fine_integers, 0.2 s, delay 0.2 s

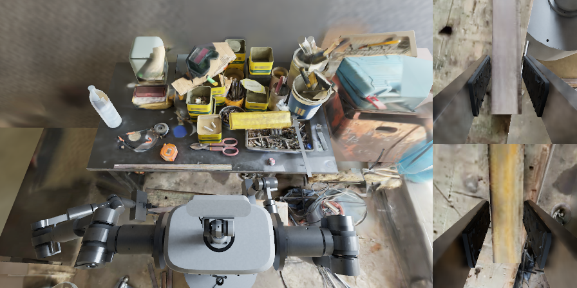R 305 -137 -271, -1 18 -98, 99 10 0, 31. L 250 397 -278, 4 -48 -88, -100 -10 0, 31. Camera -109 -4 1235, 47 2 -88, 1 -100 -1
30494,-13733,-27117,-20135,-22270,-1891,3083,25006,39698,-27807,20457,-18496,5181,3064

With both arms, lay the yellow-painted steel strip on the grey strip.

29611,-11635,-25934,-20320,-22019,-1895,0,25569,42058,-26450,20190,-18734,5007,0
